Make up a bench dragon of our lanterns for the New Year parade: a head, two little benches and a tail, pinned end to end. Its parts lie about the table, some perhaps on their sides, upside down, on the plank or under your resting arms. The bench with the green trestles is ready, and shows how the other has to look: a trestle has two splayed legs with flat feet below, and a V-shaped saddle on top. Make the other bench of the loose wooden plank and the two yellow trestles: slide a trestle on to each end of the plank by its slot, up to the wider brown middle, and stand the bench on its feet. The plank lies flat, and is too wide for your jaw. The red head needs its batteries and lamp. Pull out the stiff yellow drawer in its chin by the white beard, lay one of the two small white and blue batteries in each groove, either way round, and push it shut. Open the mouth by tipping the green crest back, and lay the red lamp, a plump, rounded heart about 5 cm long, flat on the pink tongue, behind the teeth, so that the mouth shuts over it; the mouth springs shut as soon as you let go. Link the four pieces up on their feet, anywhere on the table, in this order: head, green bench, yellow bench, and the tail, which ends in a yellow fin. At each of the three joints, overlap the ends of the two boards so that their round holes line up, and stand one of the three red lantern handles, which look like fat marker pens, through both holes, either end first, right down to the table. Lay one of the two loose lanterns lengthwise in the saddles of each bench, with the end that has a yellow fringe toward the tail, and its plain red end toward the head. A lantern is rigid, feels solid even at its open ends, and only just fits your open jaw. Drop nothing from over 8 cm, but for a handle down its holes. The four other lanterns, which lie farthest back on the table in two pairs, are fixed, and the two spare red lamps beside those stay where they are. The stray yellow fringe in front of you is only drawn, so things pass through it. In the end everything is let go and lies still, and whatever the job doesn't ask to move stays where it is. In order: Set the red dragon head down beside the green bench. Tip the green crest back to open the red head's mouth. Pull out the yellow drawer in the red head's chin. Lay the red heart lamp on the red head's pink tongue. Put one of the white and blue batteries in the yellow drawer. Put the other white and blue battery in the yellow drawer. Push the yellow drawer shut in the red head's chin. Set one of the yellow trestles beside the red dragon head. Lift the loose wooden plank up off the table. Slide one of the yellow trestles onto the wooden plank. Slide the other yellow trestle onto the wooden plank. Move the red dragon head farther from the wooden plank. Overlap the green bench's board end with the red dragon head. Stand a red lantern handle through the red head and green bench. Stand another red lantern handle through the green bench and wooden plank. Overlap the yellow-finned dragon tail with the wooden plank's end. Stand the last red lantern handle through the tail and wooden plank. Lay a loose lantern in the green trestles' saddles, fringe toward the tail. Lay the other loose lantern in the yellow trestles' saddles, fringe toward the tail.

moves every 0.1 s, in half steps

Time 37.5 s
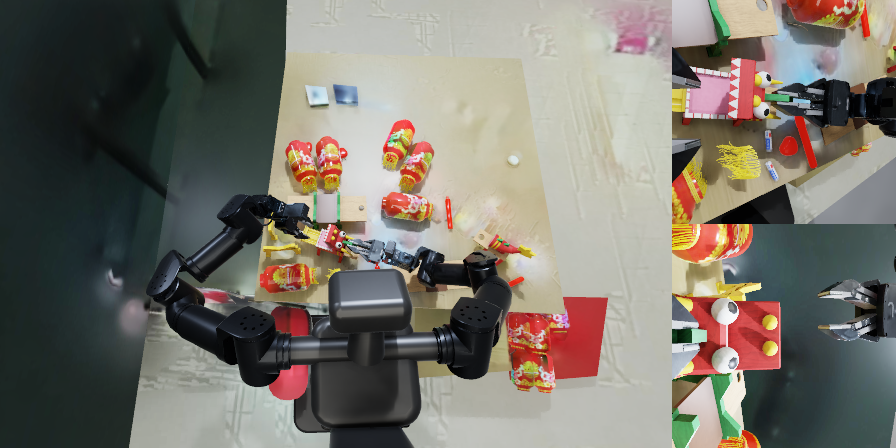C571 R512797332406508533533500594010e610735284 L477769336558580483473499404039e398716273

L556490459
L554492459502500498500
L556494459499500496506
L560498456499498496506
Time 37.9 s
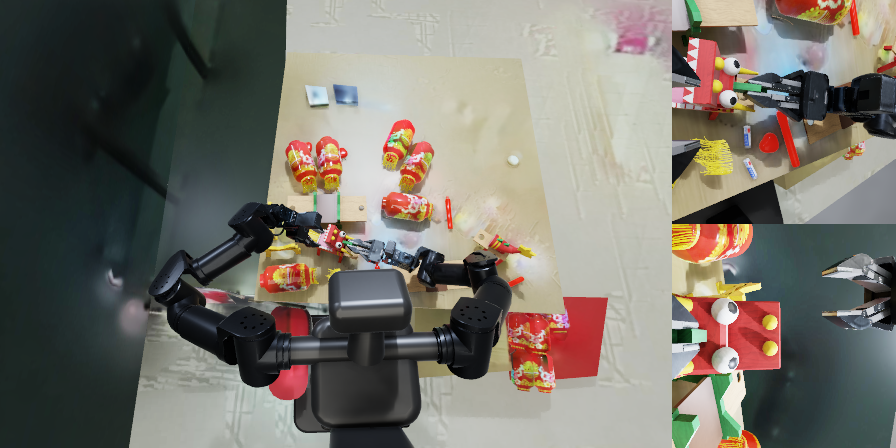C571 R512797332406508533533500594010e610735284 L488768328559579486477500403042e399717273

L554498459
L552500457500500498505
L558502456
L553502461499500496500
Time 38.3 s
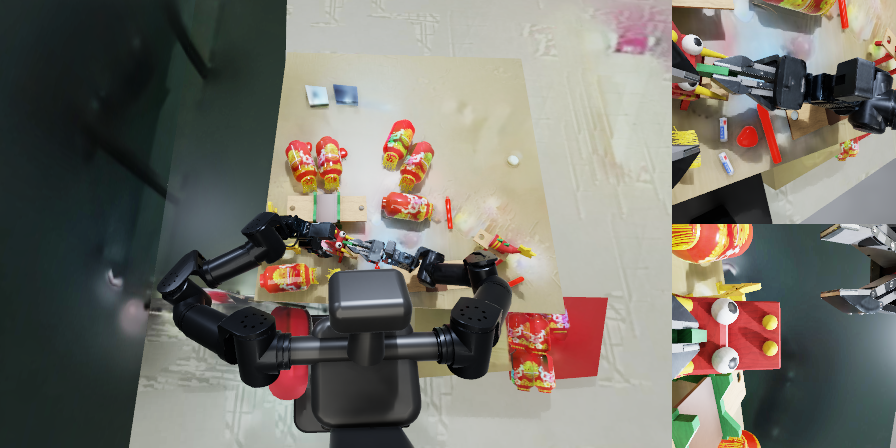C571 R512797332406508533533500594010e610735284 L498769320560578486478500402048e402721274

L551510462
L554520459500498498500
L550518460
L543528465497500496506
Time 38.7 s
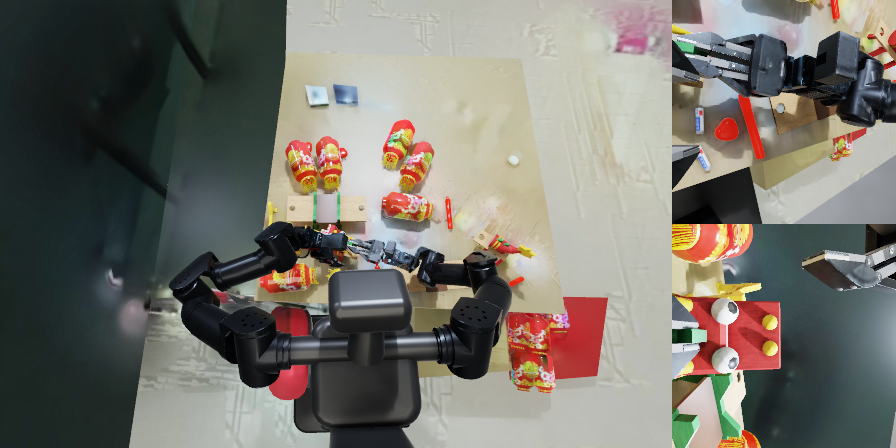C571 R512797332406508533533500594010e610735284 L508773313562578487479500402049e406727274

L542542469499498496506
L537544468
L530552473498498498500
L527562479
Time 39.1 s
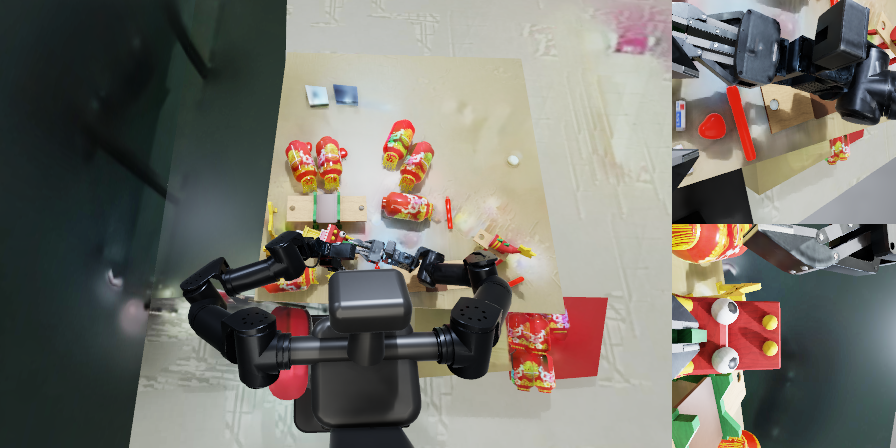C571 R512797332406508533533500594010e610735284 L515782308563577489481501402054e410732272

L521560480498498498500
L520560483498498498506
L516566485498496498506
L516562485
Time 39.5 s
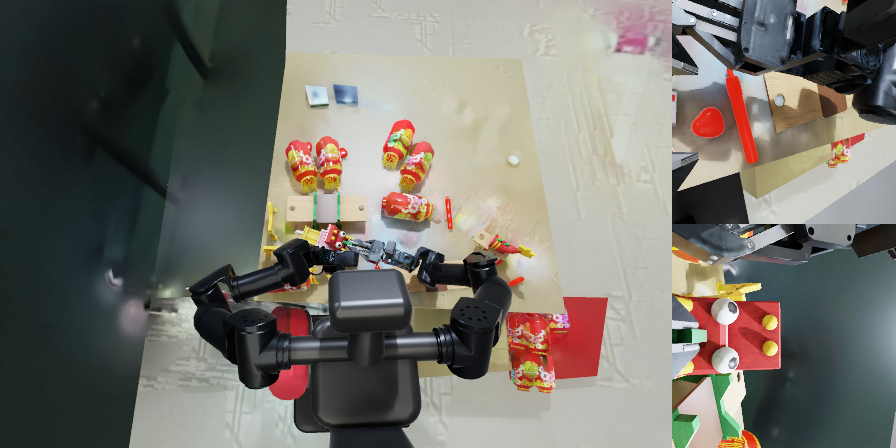C571 R512797332406508533533500594010e610735284 L518795305564576489483500401059e413737269

L514562488
L515564490500498498500
L512562488
L510554488498496498505
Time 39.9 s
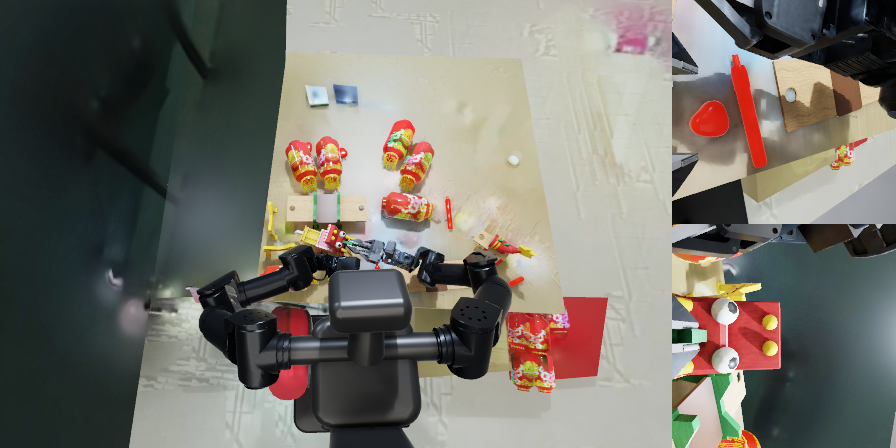C571 R512797332406508533533500594010e610735284 L520807304565575490484500401060e416740267

L511540492498498498505
L509534492
L508526497
L507520495500498500500
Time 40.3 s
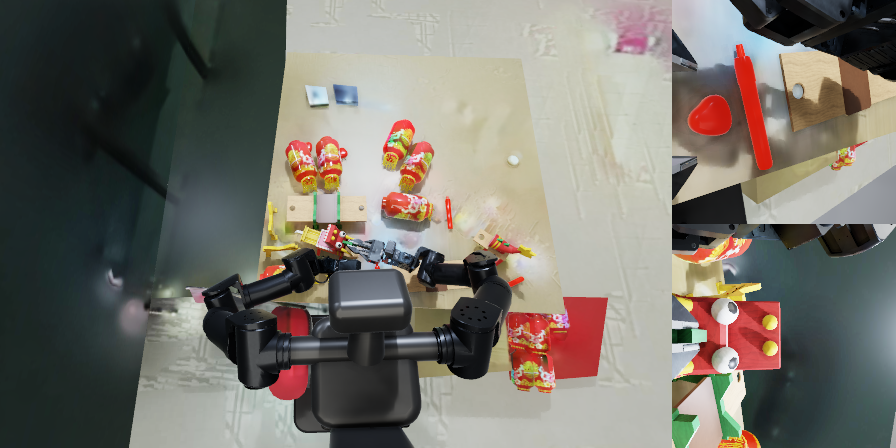C571 R512797332406508533533500594010e610735284 L522813302566575489485499401064e418742266

L506516497
L506514497
L506512499
L506512499
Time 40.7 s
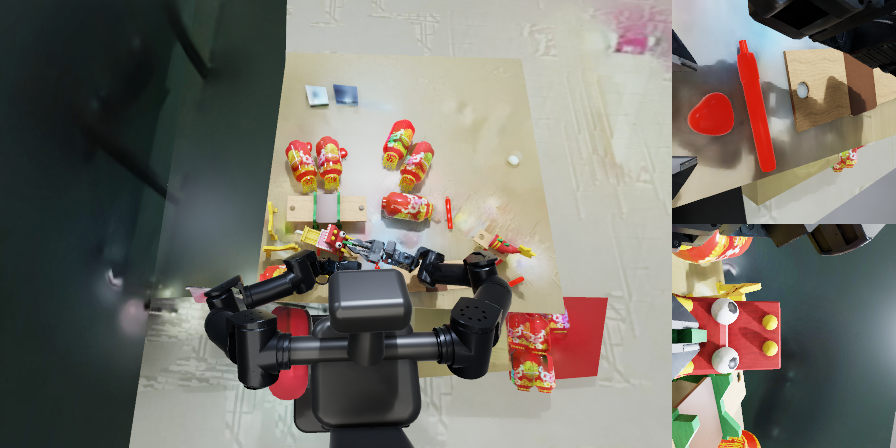C571 R512797332406508533533500594010e610735284 L522817302566575490486499401064e420743265

L506512499502498498500
L504510499
L504504497
hold
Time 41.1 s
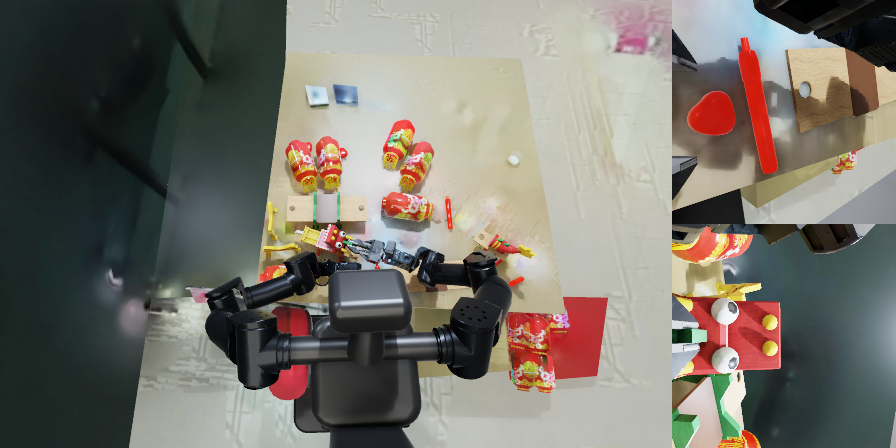C571 R512797332406508533533500594010e610735284 L522819301566574491487499401064e420744264

L504498501
L504498501
hold
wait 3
L516518497
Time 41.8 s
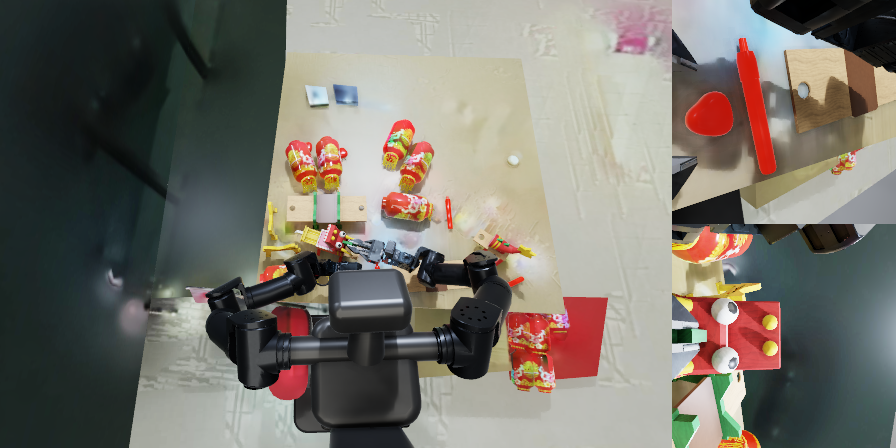C571 R512797332406508533533500594010e610735284 L523819302566574491487500401064e421745265

L533536493
L537540488
L533538491
L522528497
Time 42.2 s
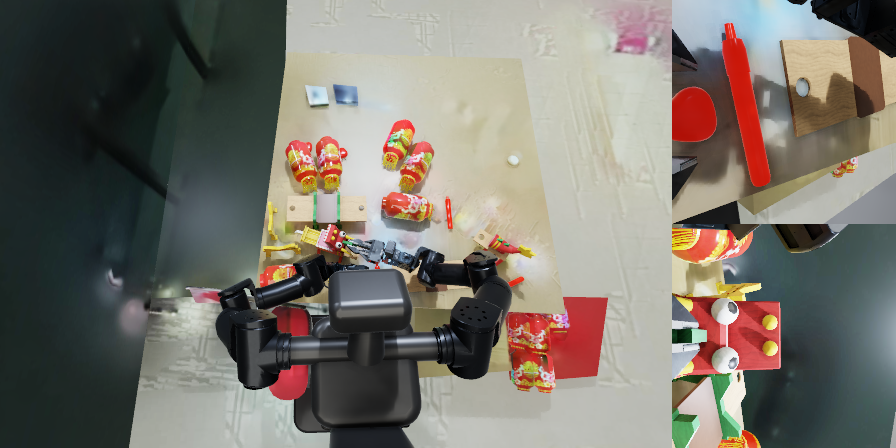C571 R512797332406508533533500594010e610735284 L530826300567574491487500401064e428748265

L514518496
L504508499
hold
L500500498500500500460
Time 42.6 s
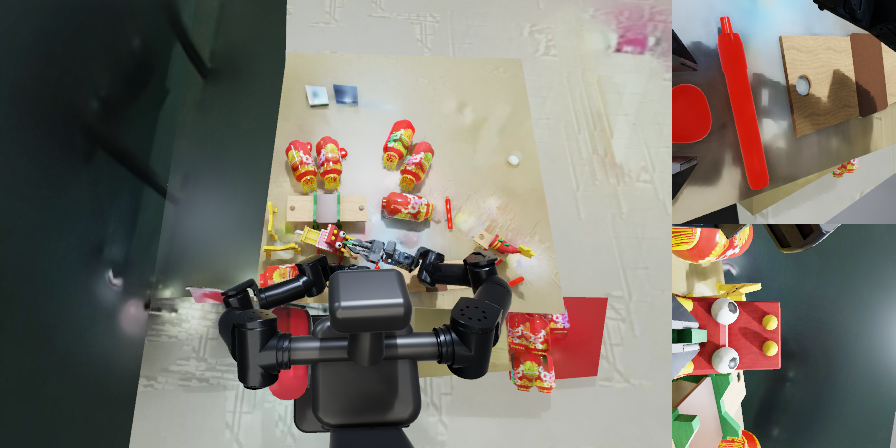C571 R512797332406508533533500594010e610735284 L531828300566574491487500401058e429749265

L500500498500500500460
L500500498498500500460
L500500500498500500460
L500500500500500500460
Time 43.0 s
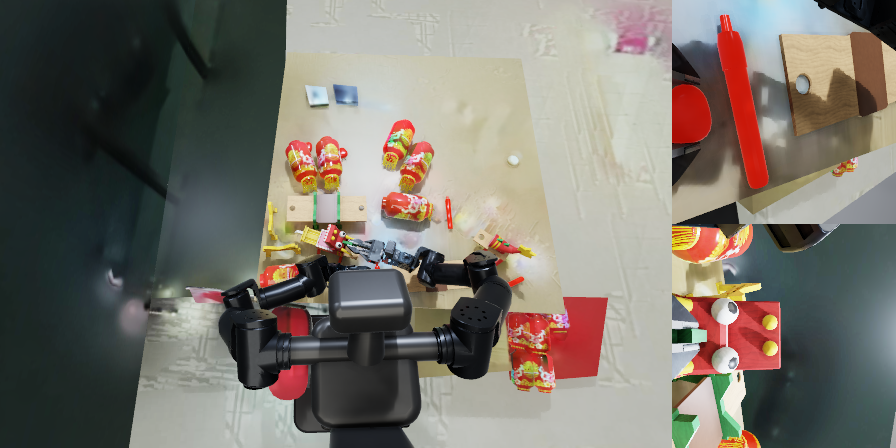C571 R512797332406508533533500594010e610735284 L531828300566574491487499401044e429749265

L500500500500500500460
L500464500
L500426500
L503392506
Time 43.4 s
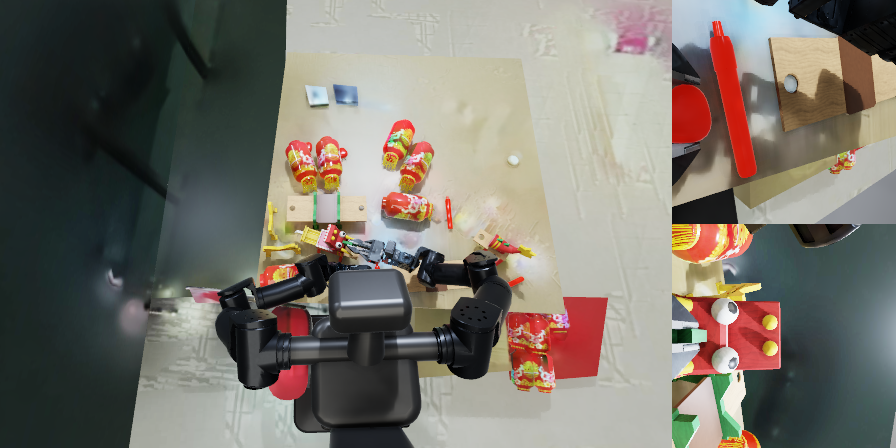C571 R512797332406508533533500594010e610735284 L531819299566575490487498401044e427747266

L503382506
L503376506
L503376506
L503376508
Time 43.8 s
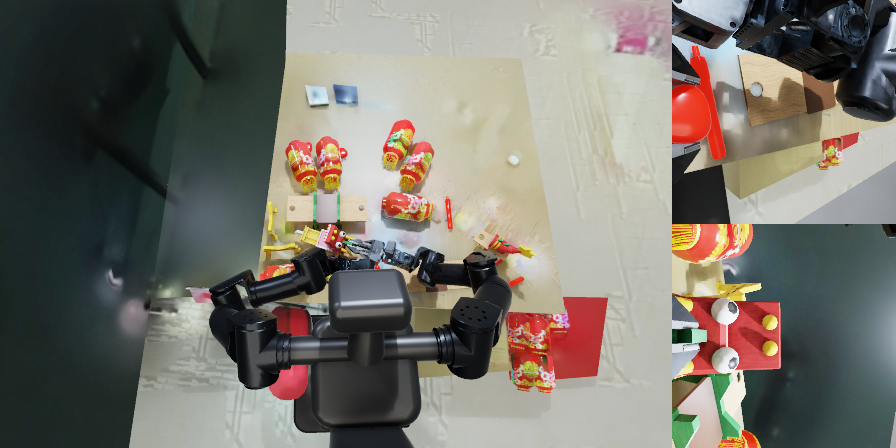C571 R512797332406508533533500594010e610735284 L531795299566575490487498401044e423744269

L503376506
L503376506
L505374507
L505422507
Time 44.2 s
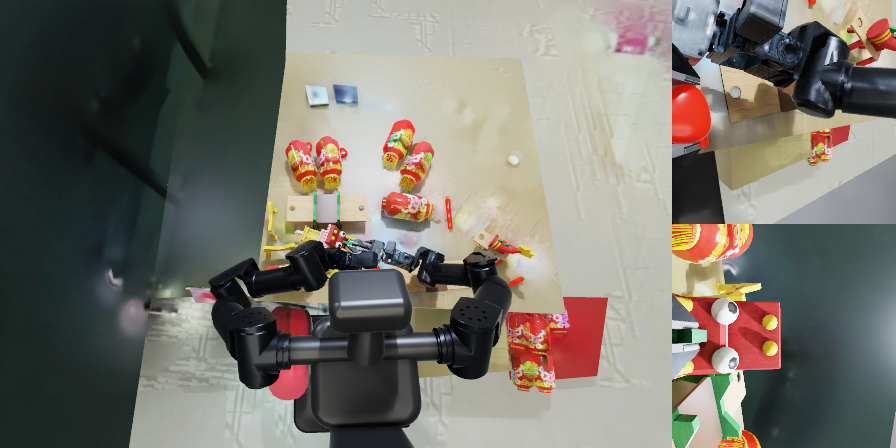C571 R512797332406508533533500594010e610735284 L531772300566575490487498401044e424741275

L505470507
hold
hold
L498500502e496496503
L492506513500504500490e489488508
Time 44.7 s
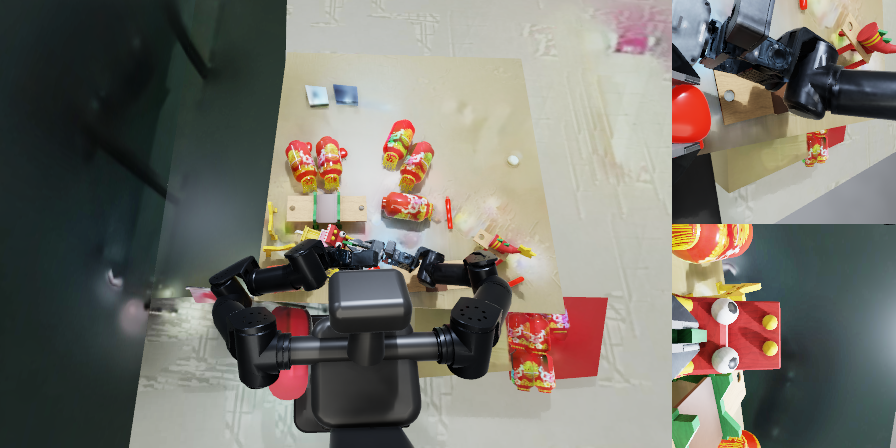C571 R512797332406508533533500594010e610735284 L531770300567574490486499401044e424740277

L480514529498508502490e480478513
L465522546497510505490e471468519
L451520562499510504490e463460520
L435518575499510504490e459452521
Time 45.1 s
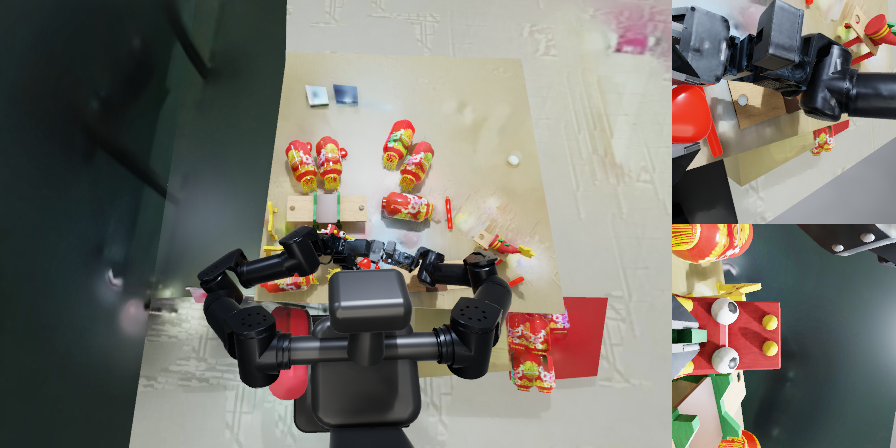C571 R512797332406508533533500594010e610735284 L524773309565574482477497403044e418734280

L422510585499510504490e457446521
L410500593499508504490e456442519
L400488597500506502490e456440513
L394478596502504500490e457440507
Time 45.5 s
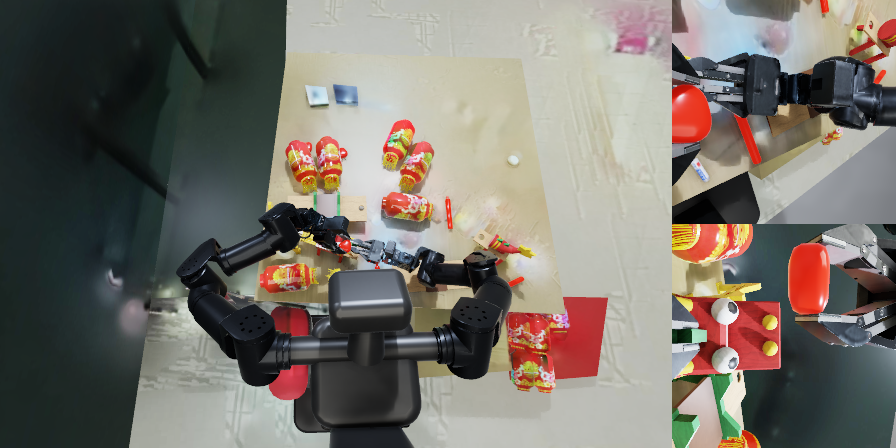C571 R512797332406508533533500594010e610735284 L507772326563574476469495405044e409723283

L393470588504502499490e460444502
L397464577506500499490e465450499
L411464563506500499490e473458496
L431472548e481468497
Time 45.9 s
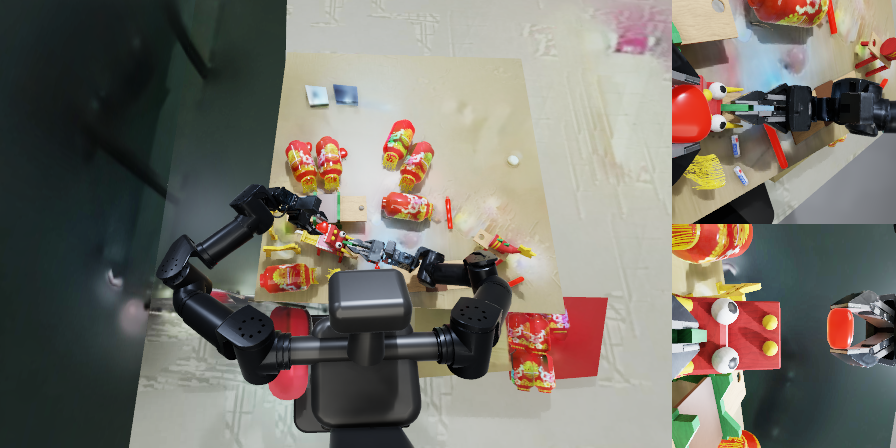C571 R512797332406508533533500594010e610735284 L490766338563574477467498406044e403714283

L458482529504500499490e488480498
L482492511e494492499
L492500501
L498500500
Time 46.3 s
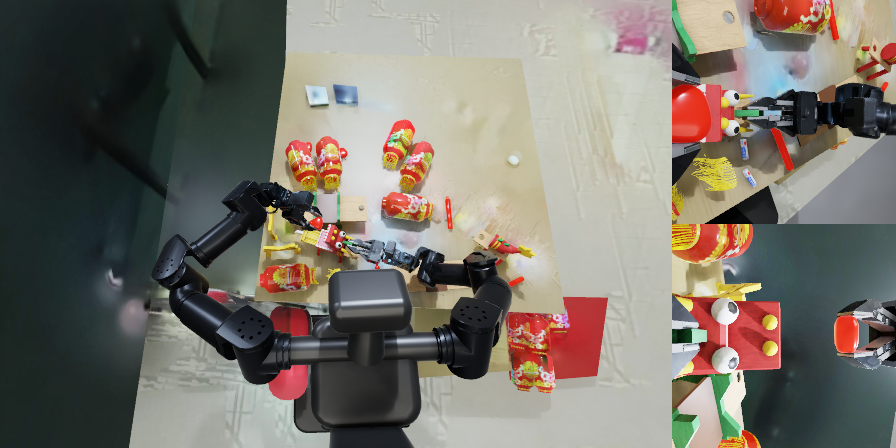C571 R512797332406508533533500594010e610735284 L484763342564574478467500406044e402712283

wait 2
L498532500
L498560502
L500578498
L500576498
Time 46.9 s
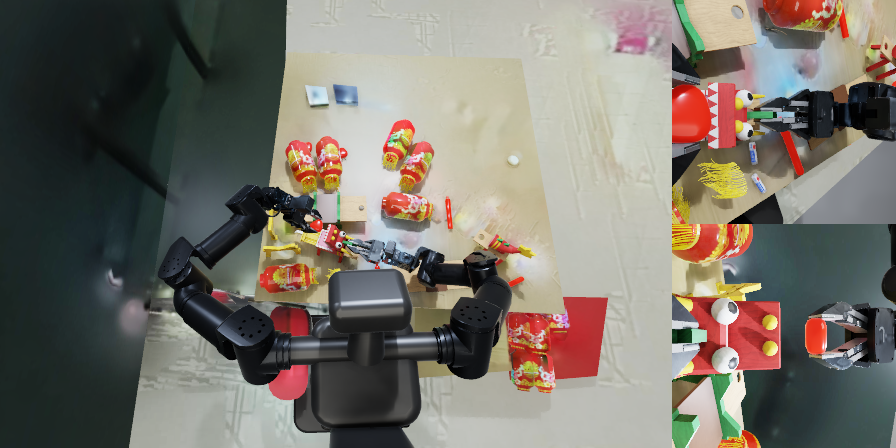C571 R512797332406508533533500594010e610735284 L484774342564574478467501406044e404715283

L500576498
L500576498
L502576498
L500576498
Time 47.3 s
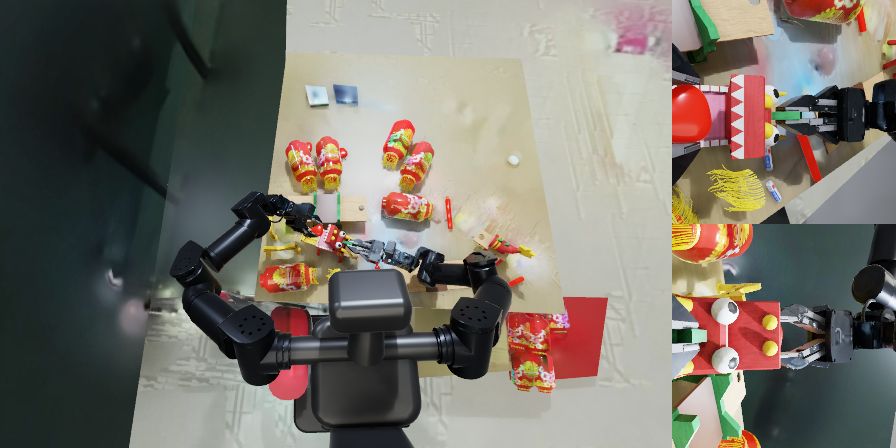C571 R512797332406508533533500594010e610735284 L484787343564574478467500406044e408720283

L509566494
L519556491
L528544487
L532538485
